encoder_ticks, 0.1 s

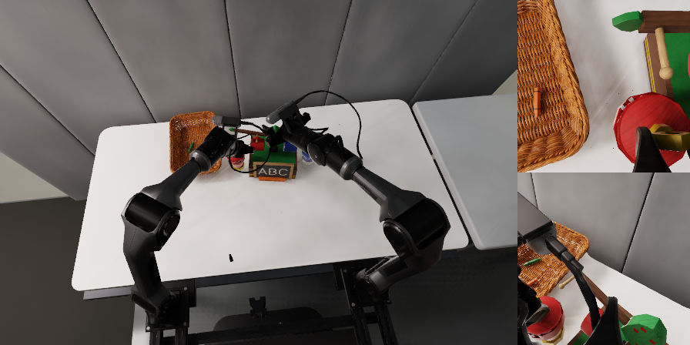R joints 26 94 -69 3 9 -12, 444 -63 300, 78 43 -46, 52 -85 10, 66. L joints -33 109 -91 19 46 -30, 434 69 184, 46 -10 -88, -22 -98 0, 26. Camera -80 21 982, 47 -3 -88, -9 -100 -1
2347,3118,1260,2084,2150,1916,66,1676,3293,1014,2262,2577,1709,26

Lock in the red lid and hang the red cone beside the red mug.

2255,3168,1090,2229,2452,1855,66,1670,3336,951,2297,2597,1639,14
